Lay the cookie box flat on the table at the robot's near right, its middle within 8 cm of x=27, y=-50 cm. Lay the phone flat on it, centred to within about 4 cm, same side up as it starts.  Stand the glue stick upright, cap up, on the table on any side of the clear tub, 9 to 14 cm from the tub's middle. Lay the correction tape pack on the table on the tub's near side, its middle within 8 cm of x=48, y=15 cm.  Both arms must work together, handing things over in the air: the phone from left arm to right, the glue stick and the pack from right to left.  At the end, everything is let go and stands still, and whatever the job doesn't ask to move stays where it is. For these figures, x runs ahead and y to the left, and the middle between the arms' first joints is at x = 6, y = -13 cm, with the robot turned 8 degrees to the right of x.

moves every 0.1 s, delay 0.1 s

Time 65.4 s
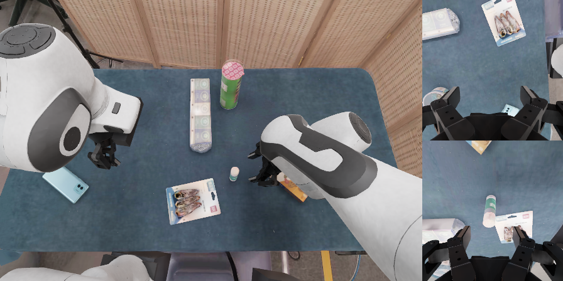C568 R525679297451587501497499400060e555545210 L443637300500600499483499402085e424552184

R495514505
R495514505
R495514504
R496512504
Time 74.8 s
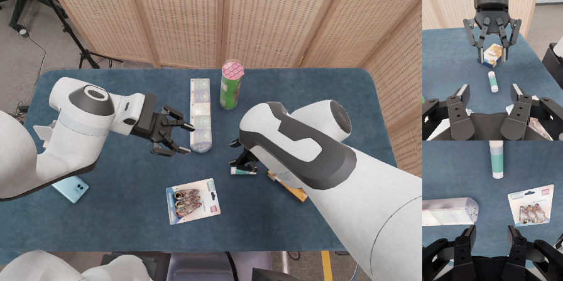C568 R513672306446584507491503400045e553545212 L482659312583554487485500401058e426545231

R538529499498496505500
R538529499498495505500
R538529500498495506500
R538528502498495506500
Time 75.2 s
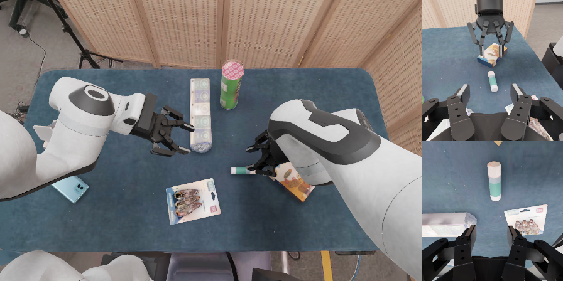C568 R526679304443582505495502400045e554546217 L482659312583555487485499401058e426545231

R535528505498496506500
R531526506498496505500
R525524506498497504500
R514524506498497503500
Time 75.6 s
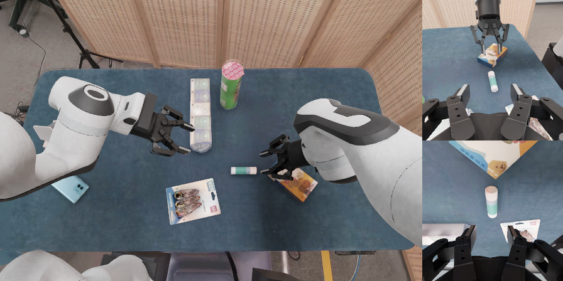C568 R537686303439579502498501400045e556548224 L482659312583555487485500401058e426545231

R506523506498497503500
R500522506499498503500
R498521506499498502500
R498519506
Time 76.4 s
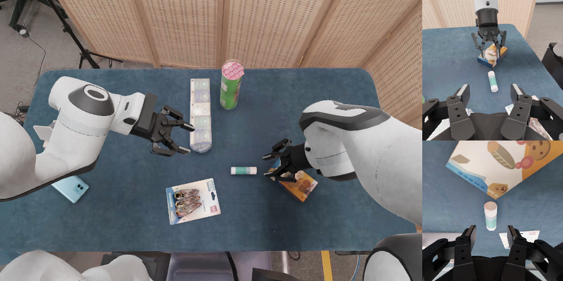C568 R540693303437577501499501400045e555551233 L482659312583555487485500401058e426545231

R493512505
R495511505
R497509506
R498508506
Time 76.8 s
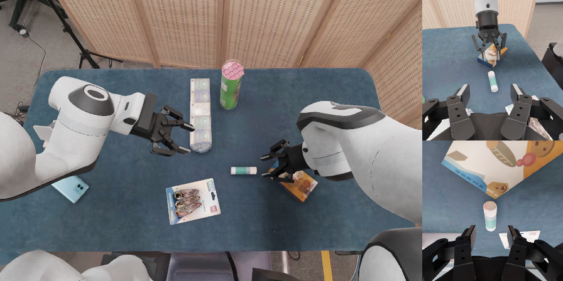C568 R539695303436577501500501400045e555552234 L482659312583555487485500401058e426545231

R498508506
R498507505
R499506503
R500504502
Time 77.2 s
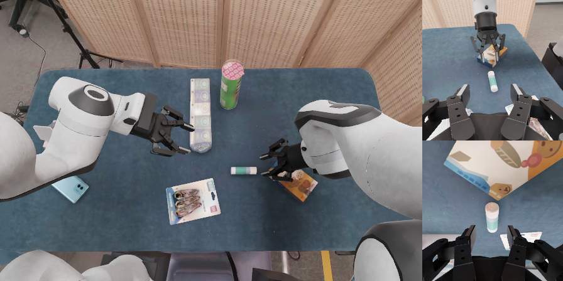C568 R538696304436577500500500400045e555553236 L482659312583555487485499401058e426545231

hold
hold
R500497500
R500497499
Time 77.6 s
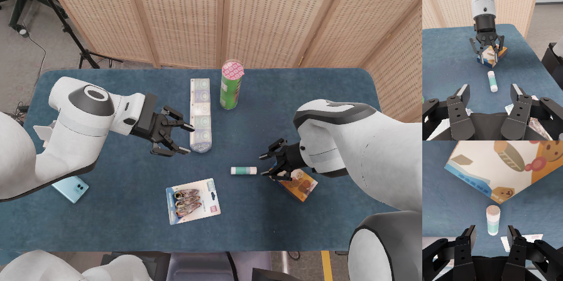C568 R538697305436577500500500400045e554554238 L482659312583555487485499401058e426545231

R500497499
R500497499
R500497499
R500497499
R500497499
R500497499
R497501498
R494504498
R486513497
R480521496
R483522495
R485527495
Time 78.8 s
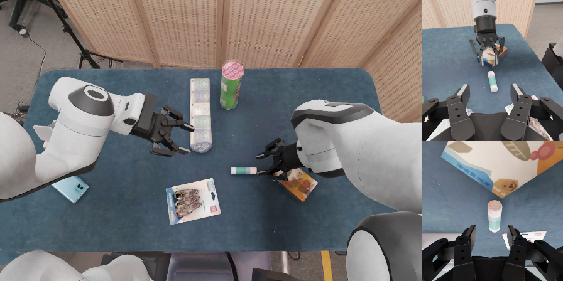C568 R534698305434575501500501400045e554554239 L482659312583555487485499401058e426545231

R488528497499499497500
R490527499499500497500
R493523500499500496500
R495521502500500496500
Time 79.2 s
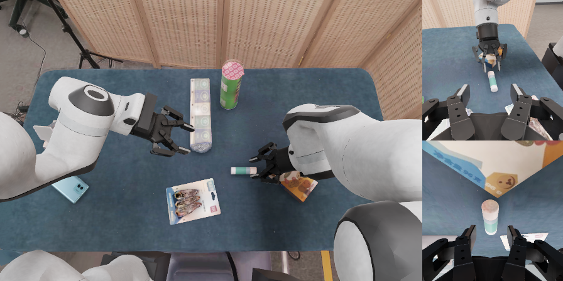C568 R530702303433574500500500400045e552556242 L482659312583555487485499401058e426545231

R496520503500499496500
R496519504500499496500
R497519504500499496500
R496519503500500496500
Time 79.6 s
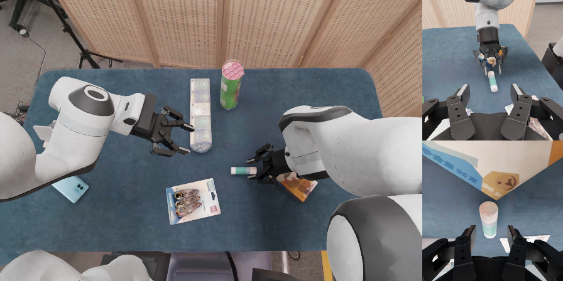C568 R528704303433574500500500400045e551557244 L482659312583555487485499401058e426545231

R496520503500500496500
R496519502500499496500
R498517503500499496500
R500515503500499496500
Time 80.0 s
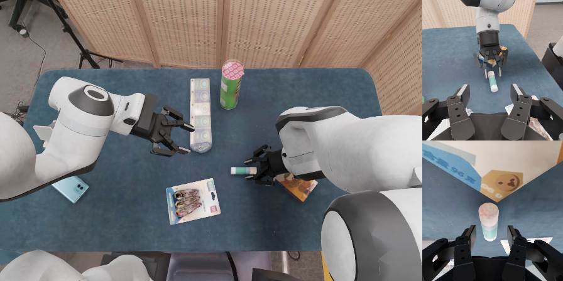C568 R526706303433574500500500400045e551558245 L482659312583555487485499401058e426545231

R501513503500500496500
R502513503500500496500
R502512503500500496500
R501511502500499497500
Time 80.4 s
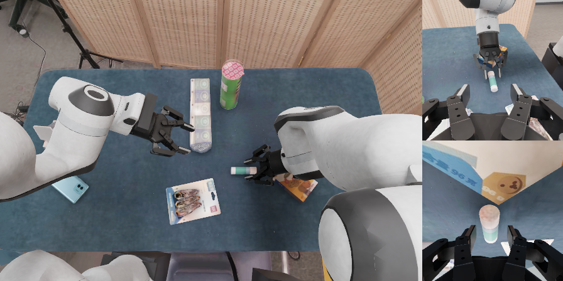C568 R526707303434575500500500400045e550559246 L482659312583555487485499401058e426545231

R500508501
R500505501
hold
hold
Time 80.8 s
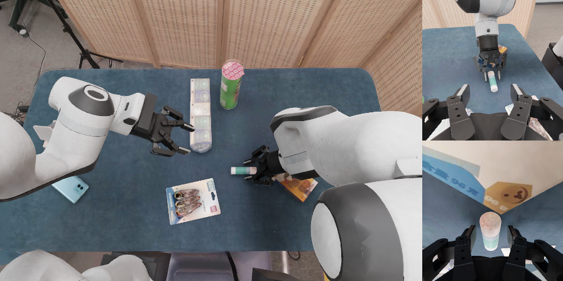C568 R526710304436577499501499400045e549560248 L482659312583555487485499401058e426545231

R501498500
R501497500
R501497499
R501497499
R501497499
R501497499
R501497499
R501497499
R501497499500501500460 L501501501498501499500
R500498499500501500460 L501503501496502499500
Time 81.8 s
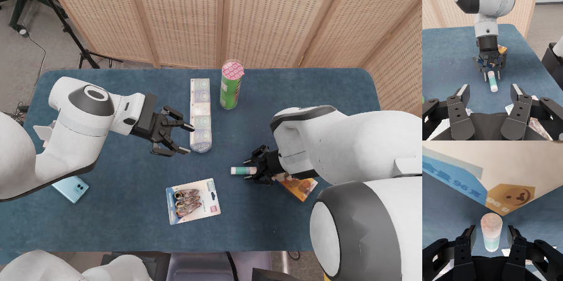C568 R526710304436577499501500400043e549560248 L482659312583555487485499401058e426545231

R500498499500500500460 L503507503489505498500
R500499498500500500469 L505511505483508498500
R500499498500500500476 L506516510477511498500
R500499498500500500476 L505520515473513499500
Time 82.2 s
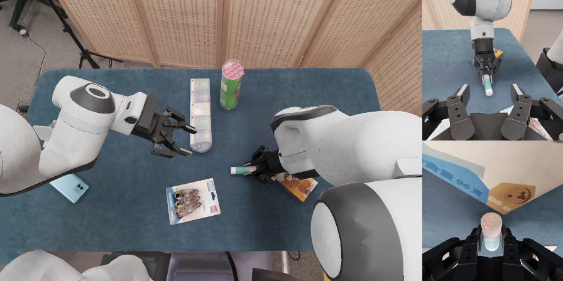C568 R527710304436577500500500400024e550560248 L483658311584551480481493402058e428546235

R500499499500500500476 L504523517472514499500
L503525518472514499500
R500495500 L501524516477512500500
R500491500 L500520514482510500500
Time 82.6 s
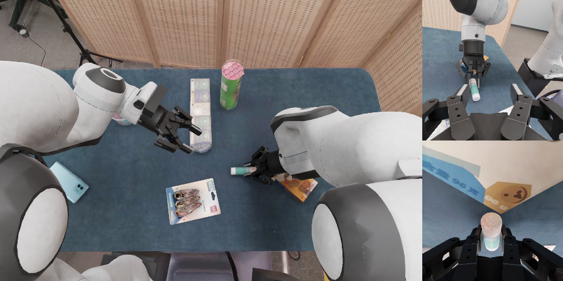C568 R526710304436577500500500400024e550560247 L486662312582542461470472409058e437551251

R500479500 L499514511488507500500
R499469500501498500490 L498507508492505500500
R497463500505493500490 L497502506494503500500
R493460499509487500490 L497499505495503500500
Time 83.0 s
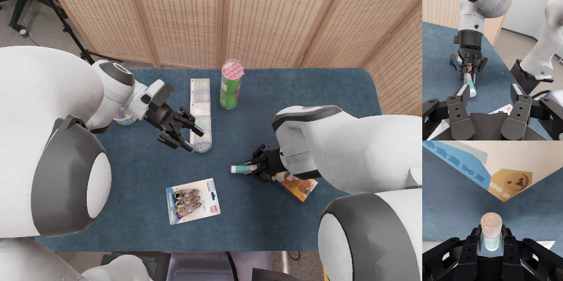C568 R526705305436577501502502400024e550557244 L486666314580538453466463413058e443557261

R489466498513483501490 L497499504496502500500
R486473497515480501490 L498501504497502501500
R484481496516478501490 L499503503
R484485495517476501490 L500503501
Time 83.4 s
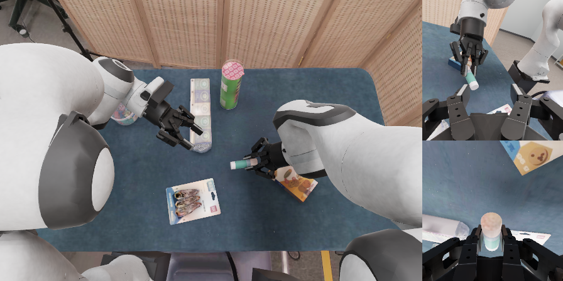C568 R525695306436577503515517403024e551553236 L485665315579536450465461415058e443558263

R484487496517476501490 L501502500
R485487497517476500490
R485487498517476500490
R485486499518476500490 L500498500
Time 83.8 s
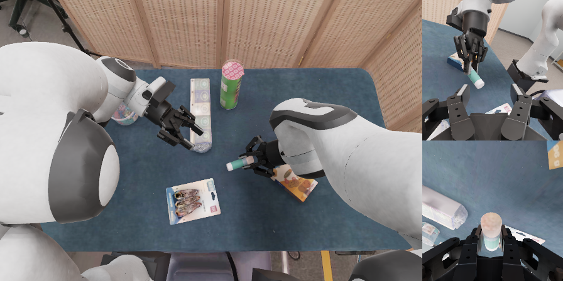C568 R521691306435576503535534413024e551551232 L486667316578536449464459416058e444559264

R485486499518476500490 L499498500
R485486499518476500490 L499498499
R485486498518477500490 L499498499
R485487498518477500490 L500498499
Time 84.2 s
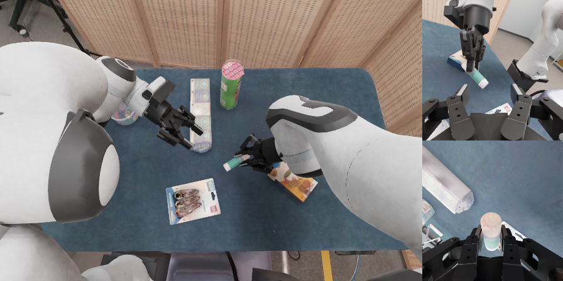C568 R518687307434575504553549431024e551550229 L486667316578536449464460416058e444559264

R485487498518477500490 L500498499
R485487499518477500490 L500498499
R485487499518477500490 L500498499
R485486499518477500490 L500498499
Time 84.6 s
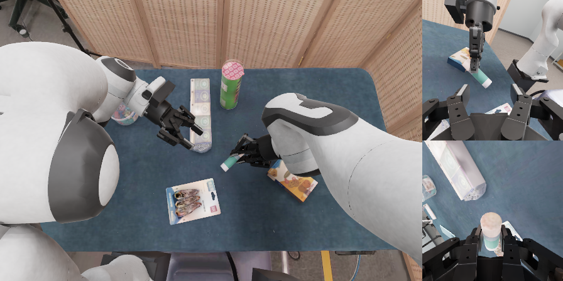C568 R514683308434575504565560454024e551549227 L486667316578536449464460416058e444559264

R485486499518477499490
R484486499518476499490
R484486499519476499490
R484486500519477499490
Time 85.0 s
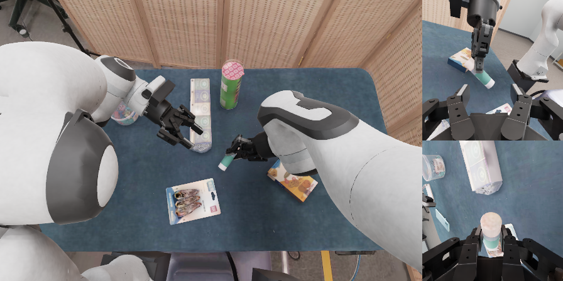C568 R511679309433574505572566481024e551548224 L486666316578536449464460416058e443559264

R485487501519477499490 L500501498
R485487501519477499490 L500501498
R485487501519477499490
R485487502519477499490
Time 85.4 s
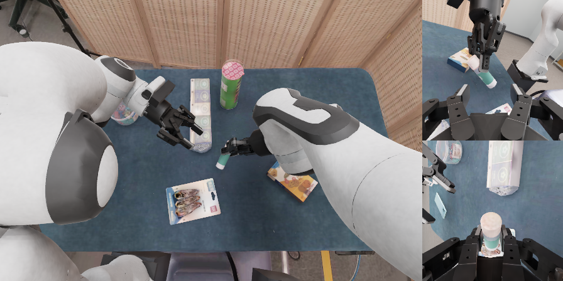C568 R507675309432574505574567511024e551547221 L486666316578536449464460416058e443559264

R485487502519477499490
R485487503519478499490
R485487504519478499490
R484486504519478499490
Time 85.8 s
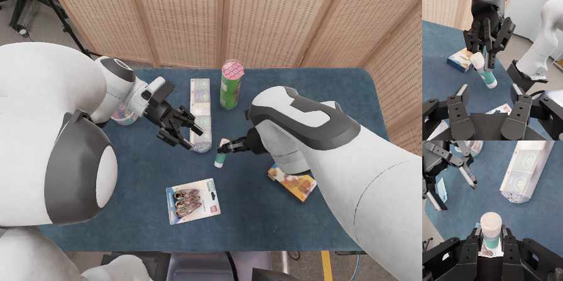C568 R504671310432573506569561539024e551546218 L486666315578536449464460416058e443559264

R484487505518478499490
R485488504516480499490
R487490504513483499490
R488492503512485499490
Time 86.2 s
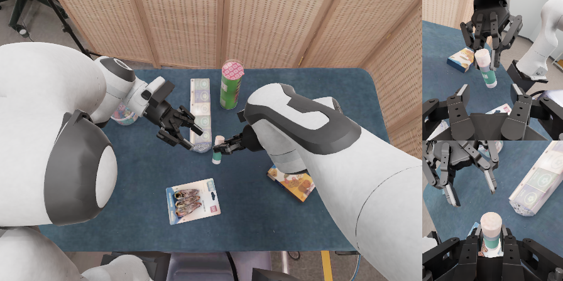C568 R501667310431572506560551562024e551546216 L486666315578536449464460416058e443559264

R489492503511486499490
R489492503511486499490
R490494503507489499490
R491495502506491499490
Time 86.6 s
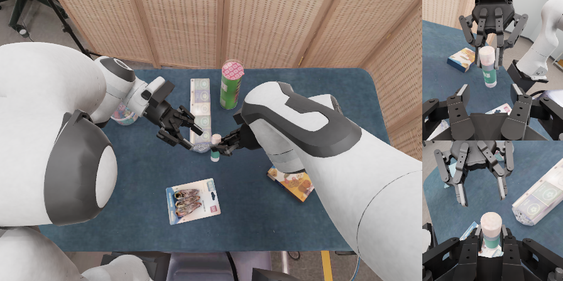C568 R499665311431572507552543574024e551546215 L485666315578536449464460416058e443559264

R491496502505492499490
R493498502504493499490
R494499502502495499490
R494499502501496499490
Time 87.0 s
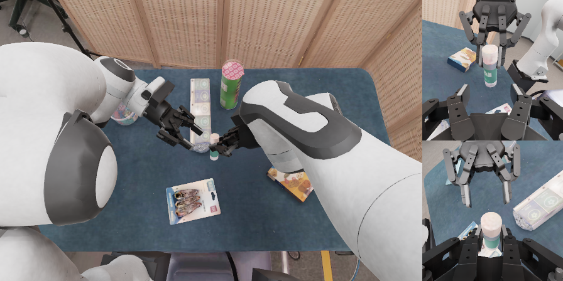C568 R498664311431572507548539579024e551546215 L485666315578536450464460416058e443559264

R494500502500497499490
R494500502
R495500502
R497501502
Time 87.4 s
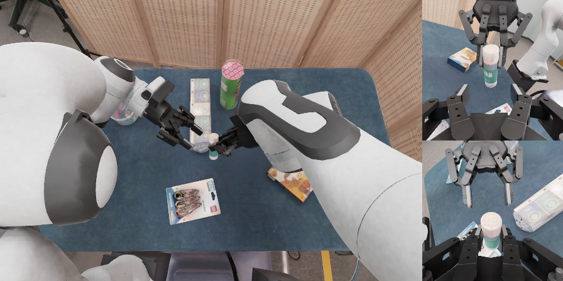C568 R498663311431572506546537580024e550546215 L486666315578536449464460416058e443559264

R498502501
R499503501
R499503501
R499502501
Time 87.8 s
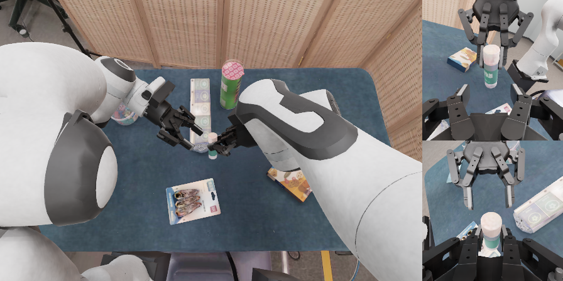C568 R497663311432573506546537581024e550546215 L486666315578536449464460416058e443559264

hold
hold
hold
hold
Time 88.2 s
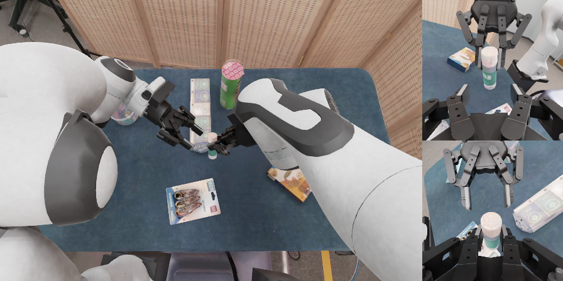C568 R497664312432573505546538580024e550546216 L486666315578536449464460416058e443559264

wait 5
L504502498
L509503495
L516506491
L521507488
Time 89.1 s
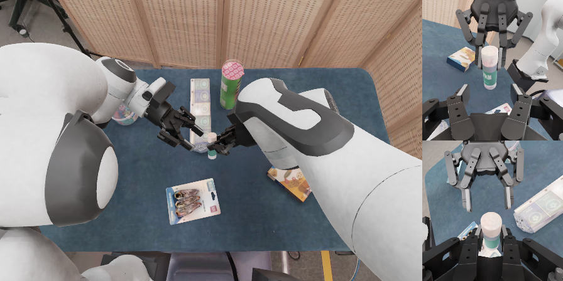C568 R497664312431573505546538580024e550546216 L486667315578537449464460416058e444559264

L523507488501499498500
L519504491
L515503492
L512502494
